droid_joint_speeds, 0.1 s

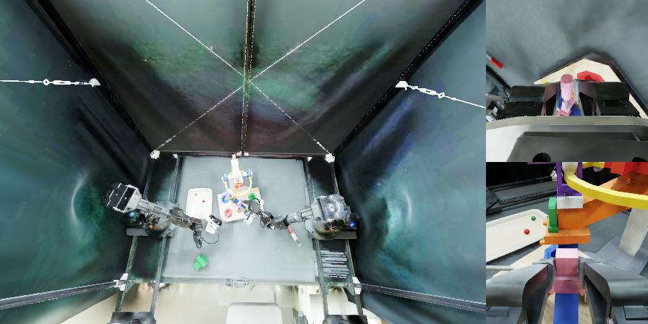R joints 8 14 39 61 -50 -34, 76 10 120, 56 78 -30, 82 -58 2, 19. L joints -15 -11 53 58 21 54, -20 109 101, 14 -64 -76, 52 70 -49, 13. Camera -218 19 1240, 44 -2 -90, 1 -100 2

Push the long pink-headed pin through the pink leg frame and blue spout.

[0.00, 0.00, 0.00, 0.00, 0.00, 0.00, 1.00, 0.16, 0.11, -0.12, -0.11, -0.18, 0.22, 1.00]
